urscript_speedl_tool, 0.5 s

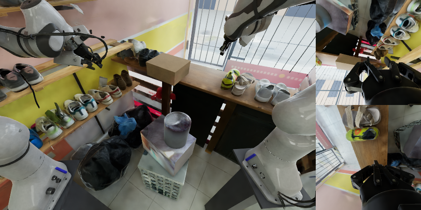R 402 357 848, 4 92 39, -68 31 -66, 0. L -351 343 690, 14 87 48, -96 0 27, 60. Camera 624, -2 69 73, 100 2 0

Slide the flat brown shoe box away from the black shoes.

speedl(in_tool([-0.066, -0.027, 0.072, -0.08, -0.11, -0.29]), a=5) # right
rq_move(254) # right
speedl(in_tool([-0.037, -0.067, 0.076, 0.07, -0.04, 0.08]), a=5) # left
rq_move(80) # left
